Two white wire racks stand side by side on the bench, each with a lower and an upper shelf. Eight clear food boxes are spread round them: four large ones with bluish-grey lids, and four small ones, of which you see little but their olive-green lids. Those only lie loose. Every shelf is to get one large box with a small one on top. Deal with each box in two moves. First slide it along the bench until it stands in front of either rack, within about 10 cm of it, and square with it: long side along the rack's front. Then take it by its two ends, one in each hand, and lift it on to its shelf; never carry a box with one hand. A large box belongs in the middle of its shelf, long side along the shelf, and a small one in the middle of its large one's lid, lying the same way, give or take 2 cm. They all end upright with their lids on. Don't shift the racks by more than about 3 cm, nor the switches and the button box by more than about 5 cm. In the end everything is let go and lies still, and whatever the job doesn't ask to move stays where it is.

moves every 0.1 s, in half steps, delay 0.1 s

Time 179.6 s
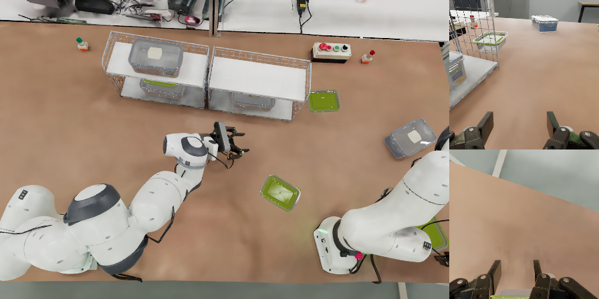C573 R734791229501600495405499467044e662652296 L537778344589543517521496402070e438672253

R489508548501492498500
R487498565501486498500
R485498573500480500500
R481498587500476500500
R475498588500474500500
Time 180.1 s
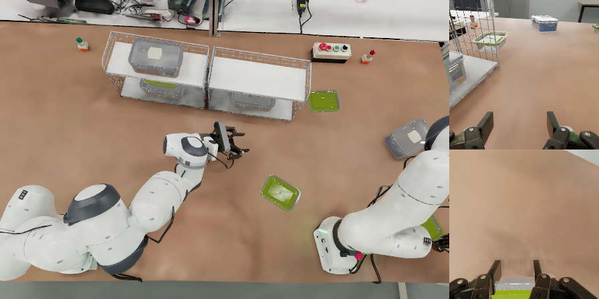C573 R731792247502600495412499453044e653651298 L537778344589543517521496402070e438672253

R468496594501472498500
R464498592500470500500e442472486
R458498591500470500500e442472482
R455498587500472500500
R447498583500472500500
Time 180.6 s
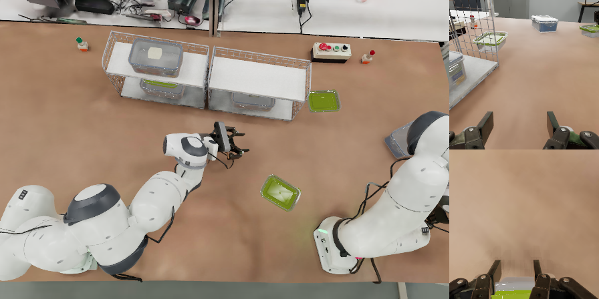C573 R722792271504600496428500431044e638646297 L537778344589543517521496402070e438672253

R443500581500470500500
R439498579501470498500
R438498574501472498500
R431498570500472500500
R427500568499472502500
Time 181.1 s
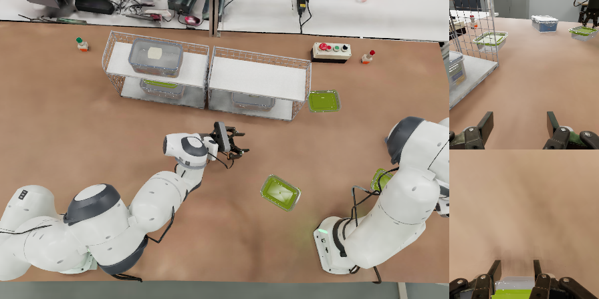C573 R706792292505600497450500414044e623642292 L537778344589543517521496402070e438672253

R421498558498480504500
R415498549498486504500
R408498540495494504500
R407500538493500505500
R406498535491502504500
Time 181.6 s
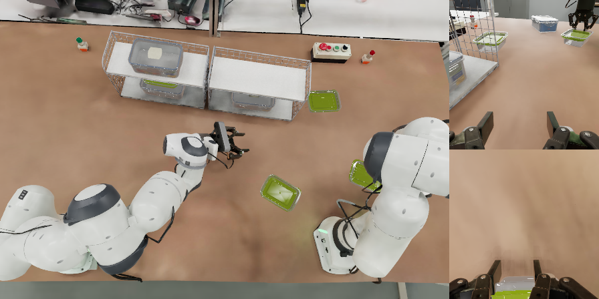C573 R683792305502600494460496409044e607641285 L537778344589543517521496402070e438672253

R408498536491500504500
R408498536492500503500
R411498538493502501500e421526462
R410498540495502497500e423528454
R407498542
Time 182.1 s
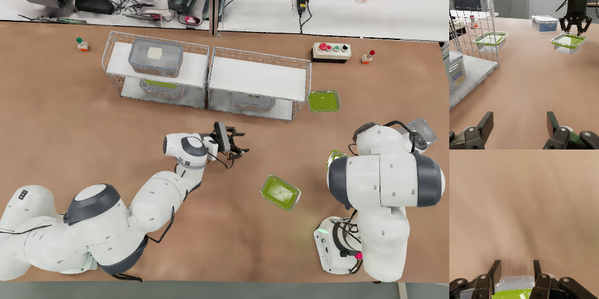C573 R660792316500599488460489409044e588645275 L537778344589543517521496402070e438672253

R407500538503500495500
R409500537506500496500
R410500540509500496500
R409500541509500496500
R408500543510500498500
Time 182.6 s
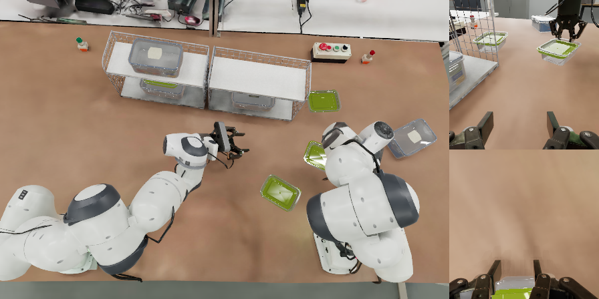C573 R636792326504600493460495408044e576649261 L537778344589543517521496402070e438672253

R409502541509500500500
R411502542507500499500e473522466
R411502542e470526471
R407500542
R408500543500498500500
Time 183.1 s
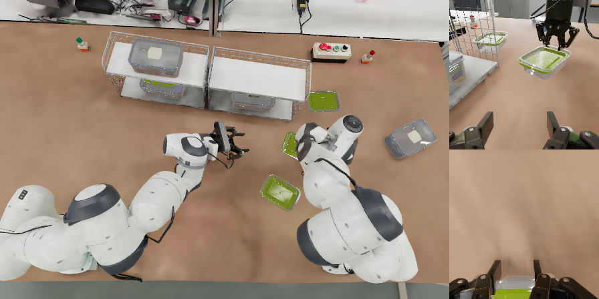C573 R612792337505600498461500408044e571654253 L537778344589543517521496402070e438672253

R415500549500490500500
R418502550500482500500
R423502550500478500500
R427502546498476499500
R439502536497478501500
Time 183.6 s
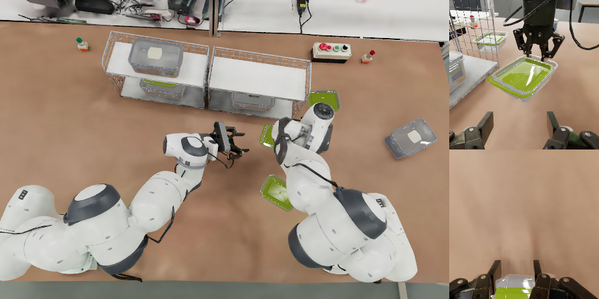C573 R590792349506600499476501403044e566658253 L537778344589543517521496402070e438672253

R447502529497482501500e495506518
R465500520500488500500
R472500515500492500500
R497500505
R517500502
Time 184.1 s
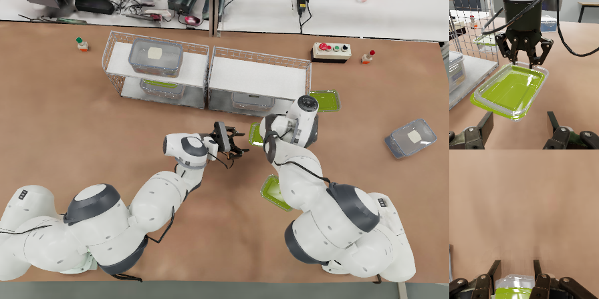C573 R581792353506600499487500401044e565660255 L537778344589543517521496402070e438672253

R530500499
R526500498
R513500496
R505500498
hold
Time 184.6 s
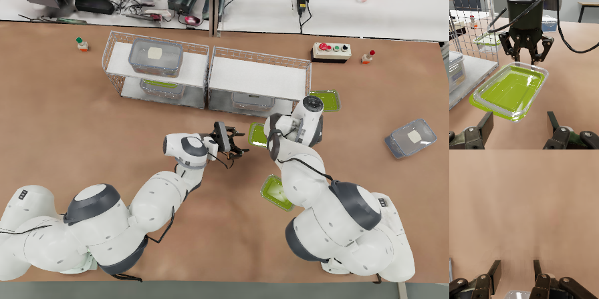C573 R586792353506600499487500401044e566659256 L537778344589543517521496402070e438672253

hold
hold
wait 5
R501496498504490506500
R502494496510484512500
R507490490519470521500
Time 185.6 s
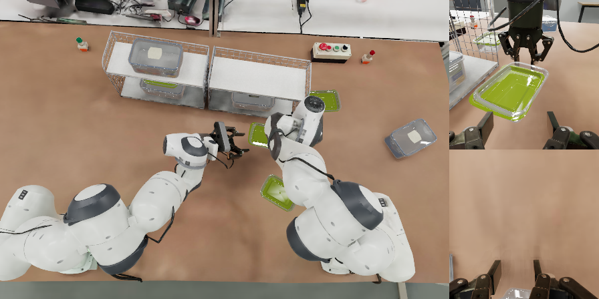C573 R586792353501600502493502400044e570655257 L537778344589543517521496402070e438672253

R512488486527458527500
R511488483531456527500
R509492487527460523500
R504496493520472514500
R503496490521468511505
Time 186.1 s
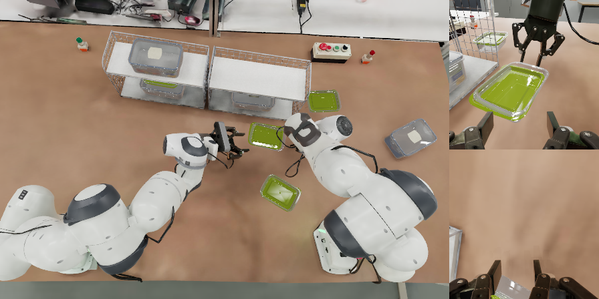C573 R588789350478595520523525406044e586642261 L537778344589543517521496402070e438672253

R503494486527454509505
R503492477532444512506e561470513
R506490474533438510500e567470514
R502490474536430505500e562474511
R500492469535426502500
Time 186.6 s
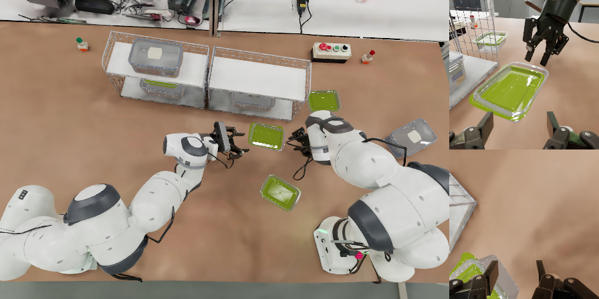C573 R588787346461588528560548436051e597637263 L537778344589543517521496402070e438672253

R496492469536426500506
R495492470534430499506
R492492476536434500506
R488492476538436501500e533492506
R488488480544442502500e535492507
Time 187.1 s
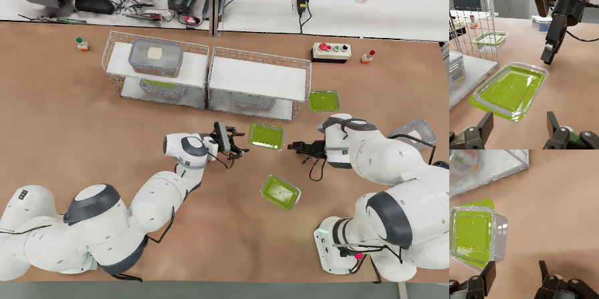C573 R586785338444579525582557503059e605634264 L537778344589543517521496402070e438672253

R488486485549448505500
R486484488557454507500
R485486490560458506500
R487484495565464504500
R487482500566468502500
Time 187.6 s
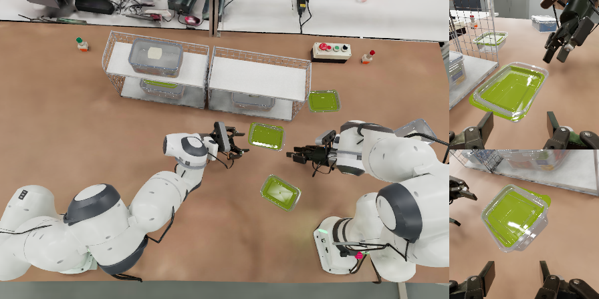C573 R582781336429561534566541563059e608634267 L537778344589543517521496402070e438672253

R487486498565474500500
R486486497564478499500
R490492497545488500500
R495496497524494501500
R497500501510496498500
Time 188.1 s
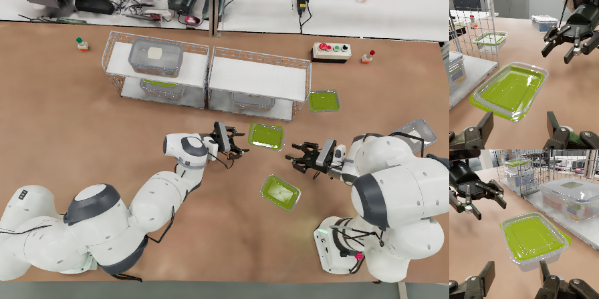C573 R580778335422542546553506584059e599638271 L537778344589543517521496402070e438672253

Re477508497
Re480508494
hold
hold
hold
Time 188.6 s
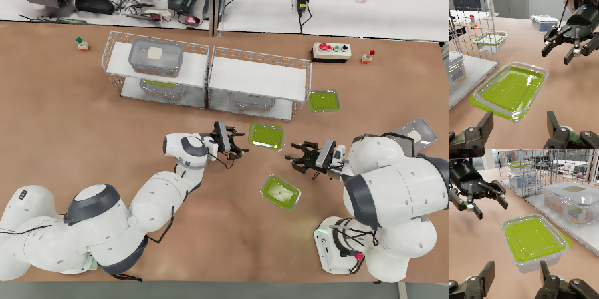C573 R580778335422542546553504585059e595640272 L537778344589543517521496402070e439673253

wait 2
R496510500 L503510499
R494520499 L505520496498502499500
R487544503 L511546492498504499500
R484560505500502500500e394586540 L515562492
R476560508e397586526 L525558495501502498500
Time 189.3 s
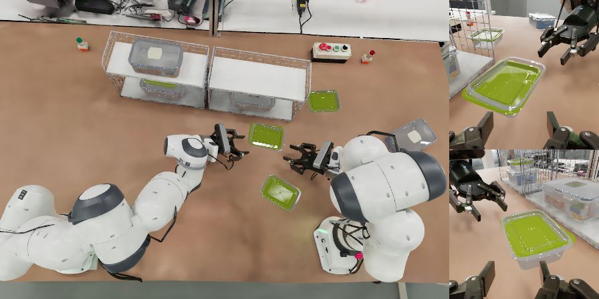C573 R578785336422542547554505584059e588646276 L539785342589543515519495402070e440676254

R471548508 L530542498
R468520515 L532516503
R475506519e480512483 L530508507e504512522
R481502511e475512474 L527502505e500504522
R479504503 L521502504
